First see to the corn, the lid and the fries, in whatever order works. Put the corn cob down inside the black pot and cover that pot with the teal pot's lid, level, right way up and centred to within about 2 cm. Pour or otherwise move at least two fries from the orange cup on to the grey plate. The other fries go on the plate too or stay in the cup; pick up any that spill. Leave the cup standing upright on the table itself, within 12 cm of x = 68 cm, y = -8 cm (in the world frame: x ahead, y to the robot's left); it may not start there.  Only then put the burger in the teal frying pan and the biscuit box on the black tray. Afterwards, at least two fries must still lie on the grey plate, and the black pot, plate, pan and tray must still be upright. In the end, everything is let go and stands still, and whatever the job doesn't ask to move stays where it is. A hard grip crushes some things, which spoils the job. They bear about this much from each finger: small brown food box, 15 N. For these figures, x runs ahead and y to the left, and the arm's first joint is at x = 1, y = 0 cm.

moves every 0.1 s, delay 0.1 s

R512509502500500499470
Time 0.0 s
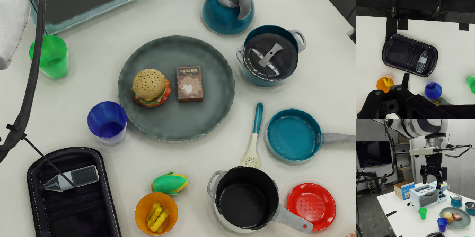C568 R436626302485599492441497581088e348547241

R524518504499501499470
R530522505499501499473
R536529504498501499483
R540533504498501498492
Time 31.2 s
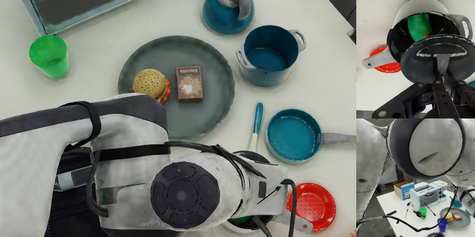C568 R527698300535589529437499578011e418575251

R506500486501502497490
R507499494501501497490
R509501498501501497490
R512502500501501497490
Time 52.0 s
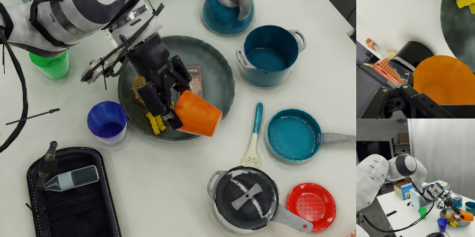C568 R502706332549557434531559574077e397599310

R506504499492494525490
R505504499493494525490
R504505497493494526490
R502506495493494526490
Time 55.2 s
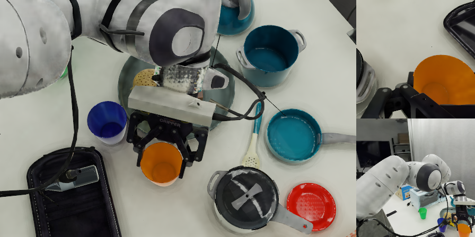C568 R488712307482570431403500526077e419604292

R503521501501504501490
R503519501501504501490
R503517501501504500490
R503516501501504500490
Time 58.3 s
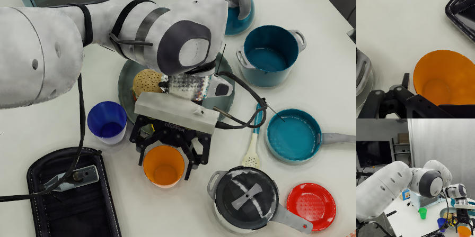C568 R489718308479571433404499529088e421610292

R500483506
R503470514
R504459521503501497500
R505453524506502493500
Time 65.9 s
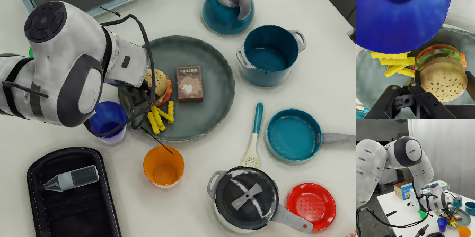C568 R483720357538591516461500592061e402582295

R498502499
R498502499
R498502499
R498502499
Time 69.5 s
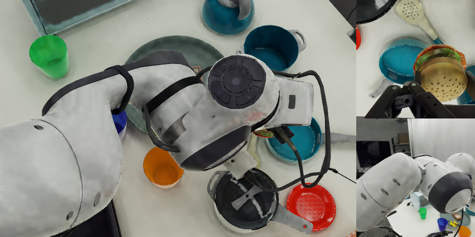C568 R543708335530592525438499578061e432602264

R531496500500497498490
R528496501500497498490
R525496502500497498490
R522495502499497498490
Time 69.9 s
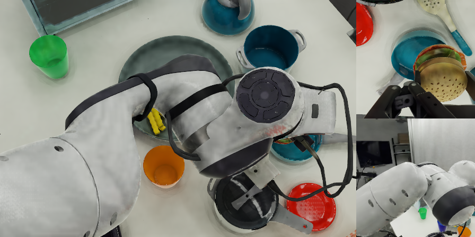C568 R550710333529592527436498577061e434609263

R520494502499498498490
R518493502499498498490
R516492503499498498490
R516492503499498497490
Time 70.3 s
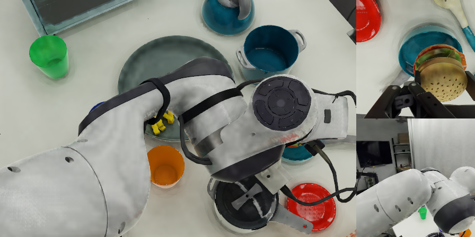C568 R554711332529592527435498576061e435615264

R514492503499498497490
R511491504
R508491505
R506490506
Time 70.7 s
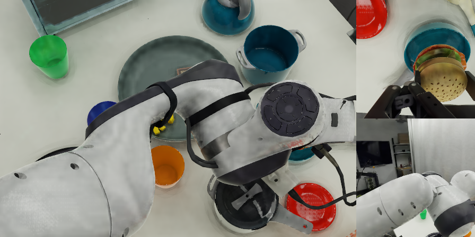C568 R556712331529591528434498575061e435618264

R504489506
R504489506
R503489506
R502490505
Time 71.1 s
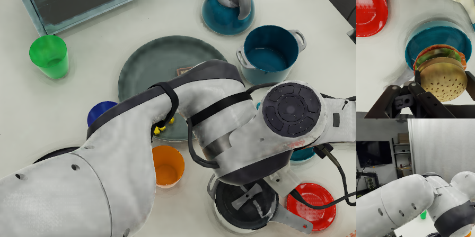C568 R557711332530591528434499575061e435619264

R501493503
R501497500
R501499497
R501500495
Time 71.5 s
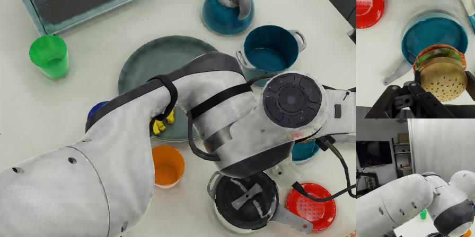C568 R557709333530591528433499574061e435619265

R500500495
R500500497
hold
hold
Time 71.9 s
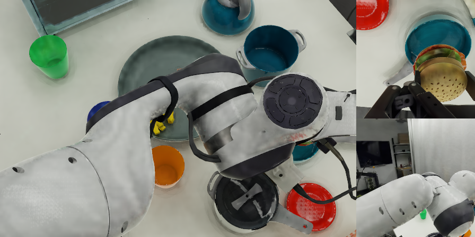C568 R558709332531591527433500574061e435619265

R499498500
R499498500
hold
hold
hold
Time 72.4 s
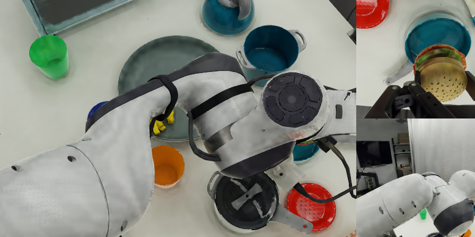C568 R558709332531591527433501574061e435618265

R498501499
R498501499
R497510499
R497518499
R497522499
R499521501
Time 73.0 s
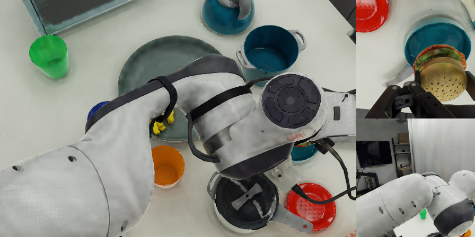C568 R556712331529592526433501574061e435619265

R502519503
R504517504
R506516505503501498490
R507515505503501497490
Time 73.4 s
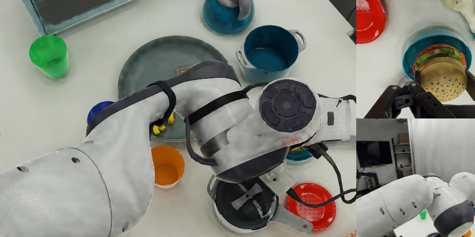C568 R554716331528593525433500574061e435620265

R509514506503501497490
R509514506503501497490
R510512506503501497490
R511509506503501496490
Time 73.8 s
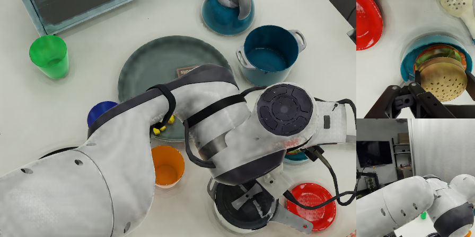C568 R554719331527593525433500574061e435621266

R512506506503501496490
R512505506503501496490
R511504506503501496490
R511504506503501496490
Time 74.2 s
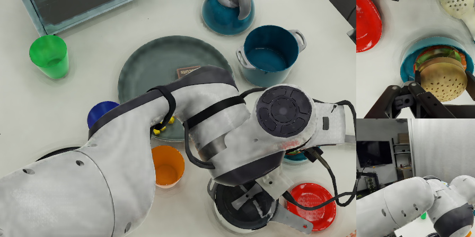C568 R554720331528593525433500574061e435623266

R510504505502501497490
R508502504
R506501502
R503501501
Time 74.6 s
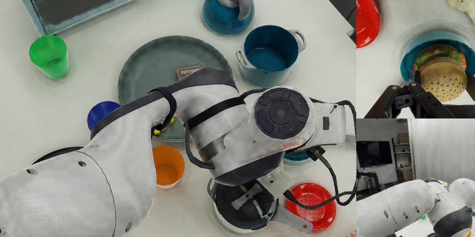C568 R556720332530592527434500575061e435625267

hold
hold
R498501498
R498501498
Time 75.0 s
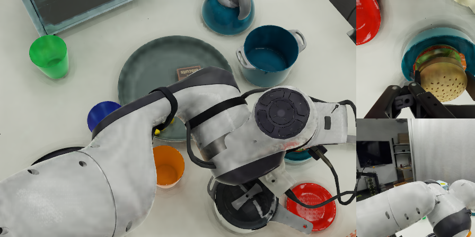C568 R557720333531591527434501575061e435627267

R497501498
R497501498
R497501498
R497501498
R497501498
R497501498500499501523
R497501498500499501523
R497500498500499501523
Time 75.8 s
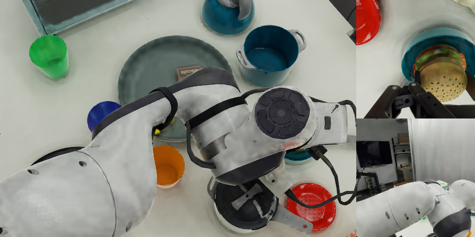C568 R557721332531591527434501575067e435627267

R499499499500499500516
R500496500500500500507
R501495501
R501495502
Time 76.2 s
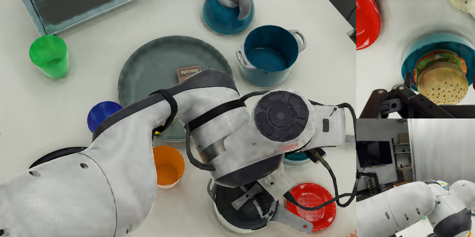C568 R556722332530592526433501575083e435627267

R501495501
R501495501
R500496501
R499497501
hold
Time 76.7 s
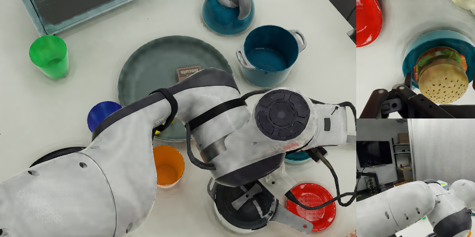C568 R557721332531591526433501575083e435626267

R497484499
R495468498
R489452499498496501485
R483441499495492502485
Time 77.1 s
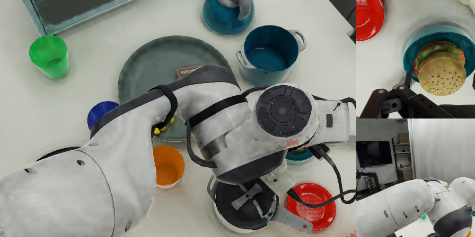C568 R557714332532591527433502574081e435621266

R470449504492487503487
R461460509490483503500
R461476510490484503500
R458487512490484502500
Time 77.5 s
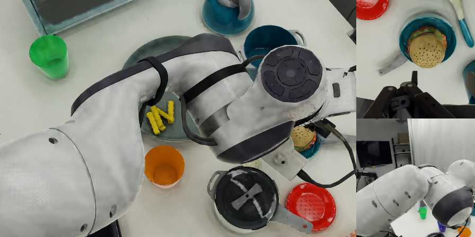C568 R550699336526594523423505564068e433608266

R457493514490483502500
R462496514491484502500
R460497516491483502500
R460497517490482502500
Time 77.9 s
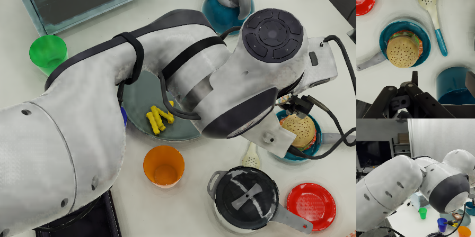C568 R539698341520596519414507551068e430601267

R464497516492484501500
R463498517492483501500
R462500518492482502500
R466500516492484502500
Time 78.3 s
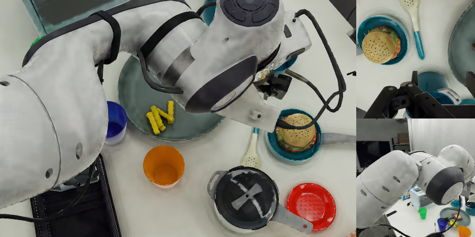C568 R527698347514598514407508535068e428597270

R465503518492483502500
R464505519493482502500
R469505518494484502500
R469508518494484502500
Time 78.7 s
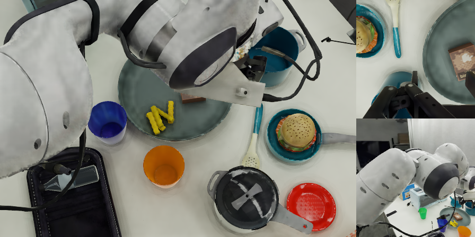C568 R516700353508599509402506518068e426595273

R471510517494484502500
R473511517495484502500
R482508513496488501500
R488511511497490501500
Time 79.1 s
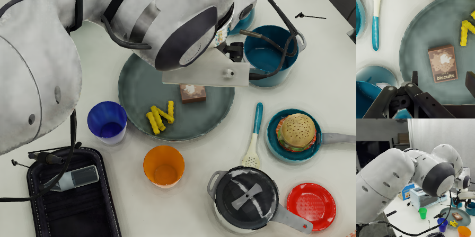C568 R507703357503600504400503503068e425595276

R494513509498491501500
R496515509499492501500
R498516510499493501500
R499516511500494501500
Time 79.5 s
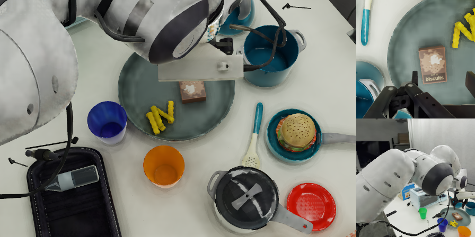C568 R503706358501600501400501495068e424596277

R500514512500494501500
R502513512500495500500
R503512513500495500500
R504511513500495500500
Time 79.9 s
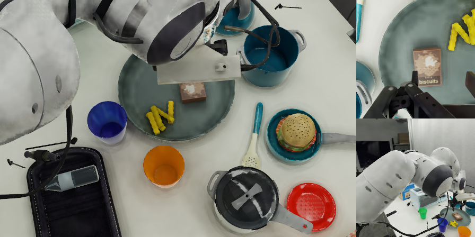C568 R501709358500600500400500491068e425597278

R506509513500497500500
R507506512
R509505511
R509504511
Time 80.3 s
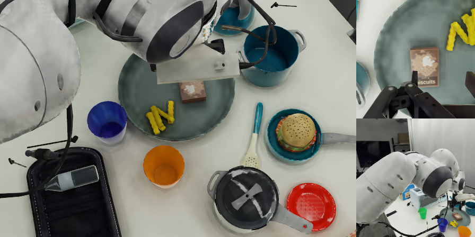C568 R500710359499600499401499489068e425599279

R509504510
R509504511
R509503510
R509501509
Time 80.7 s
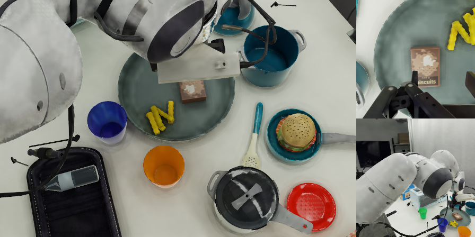C568 R500711360499600498401499488068e425600280

R508498506
R506496503
R503496500
R500497499
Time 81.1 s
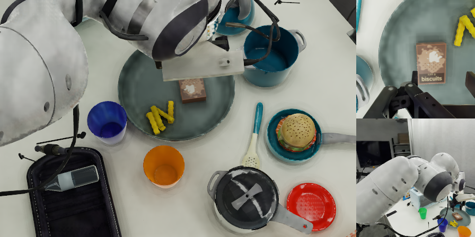C568 R503711361500600500401500488068e425603281

R498498499
R497499498
R498499498
R498500498
R498500498
R498500498
R498500498
R498500498
R498499498
R499499498
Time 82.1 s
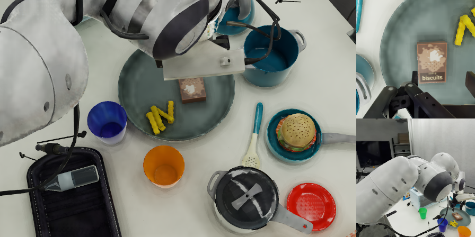C568 R502711362499600500401499488068e425603281

R499498498
R500498498
R500498499
R501498499
hold
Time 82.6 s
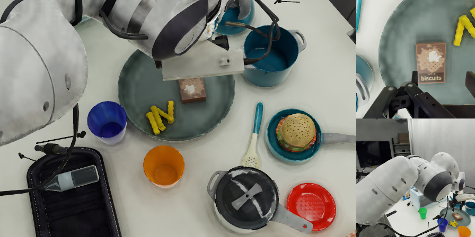C568 R502711361499600499401499488068e425602281

hold
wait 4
R503512501501498500500
R505522502501496500500
R506523502501496500500
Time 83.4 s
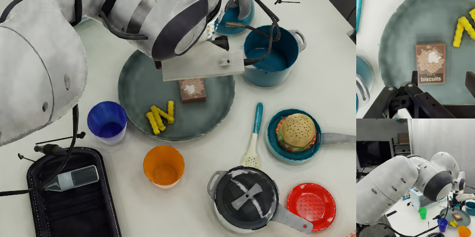C568 R502712361499600499401499487068e426602280

R507528504501496499500
R509528505501497499500
R509527507502497499500
R510523508502498498500
